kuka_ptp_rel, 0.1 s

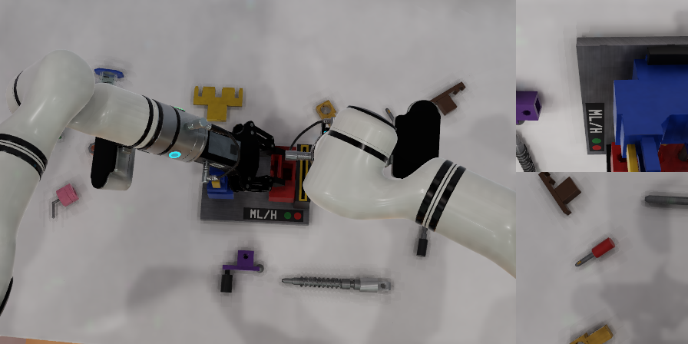R joints 65 108 -137 -63 -133 -71 -24, 405 -72 53, 26 -1 -97, -97 2 -26, 12. L joints -54 -113 88 30 103 72 96, 381 -2 81, -2 -71 -70, 100 -2 -1, 33. Camera 158 9 917, 25 1 -97, 4 -100 0

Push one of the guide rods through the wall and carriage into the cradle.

R: GRIP(6.8)
L: PTP_REL {A1 -0.02, A2 0.24, A3 0.90, A4 0.01, A5 -0.93, A6 -0.29, A7 0.01}
L: GRIP(30.1)
